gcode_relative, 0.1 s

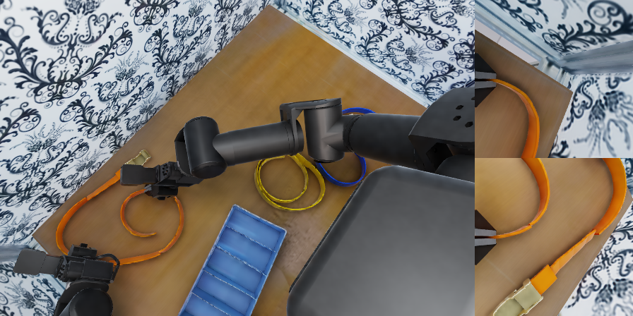R 465 103 32, 43 44 -79, 72 -69 0, 3. L 492 368 33, 55 29 -79, 46 -89 0, 3. Camera 176 51 840, 19 -22 -96, -76 -65 0

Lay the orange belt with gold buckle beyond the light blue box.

T1 G91 G1 X0.0 Y0.0 Z0.0 A0.0 B0.0 C0.0 S0.0
T2 G91 G1 X0.0 Y0.0 Z0.0 A0.0 B0.0 C0.0 S0.0
